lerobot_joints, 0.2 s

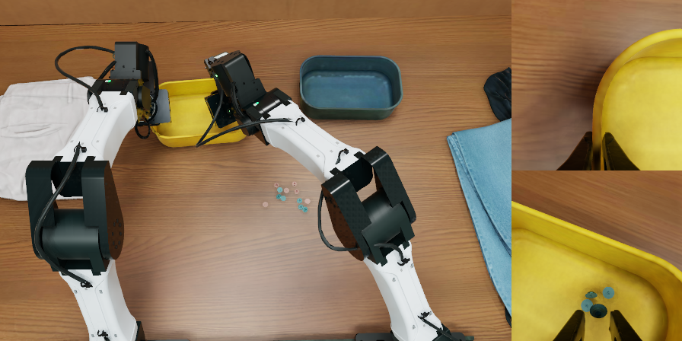R joints 35 137 108 -20 0 7, 511 89 66, 55 36 -76, 47 -88 -7, 15. L joints -1 123 90 -36 -2 -6, 490 242 51, 38 3 -93, 8 -100 0, 4. Camera 31 29 905, 35 -1 -94, -3 -100 0
{"right_j1.pos": 34.7, "right_j2.pos": 136.8, "right_j3.pos": 107.6, "right_j4.pos": -20.3, "right_j5.pos": 0.2, "right_j6.pos": 7.1, "right_grip.pos": 17, "left_j1.pos": -1.4, "left_j2.pos": 122.7, "left_j3.pos": 89.9, "left_j4.pos": -35.6, "left_j5.pos": -2.4, "left_j6.pos": -5.5, "left_grip.pos": 5}

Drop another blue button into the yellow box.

{"right_j1.pos": 34.7, "right_j2.pos": 134.8, "right_j3.pos": 107.9, "right_j4.pos": -20.8, "right_j5.pos": 0.1, "right_j6.pos": 7.1, "right_grip.pos": 28, "left_j1.pos": -1.4, "left_j2.pos": 122.7, "left_j3.pos": 89.9, "left_j4.pos": -35.6, "left_j5.pos": -2.4, "left_j6.pos": -5.5, "left_grip.pos": 1}
